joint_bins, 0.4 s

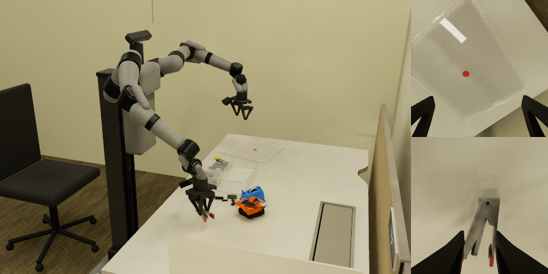R joints -54 52 -70 -63 -55 -40 -32, 447 -367 59, 12 -4 -99, 47 88 2, 31. L joints -18 97 -19 -110 -16 -41 -64, 362 413 196, 0 0 -100, -71 70 0, 89. Camera 943 -1638 850, -34 88 -34, 93 36 0

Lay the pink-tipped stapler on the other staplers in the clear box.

111 140 123 114 144 120 116 59 128 128 128 128 128 128 128 253
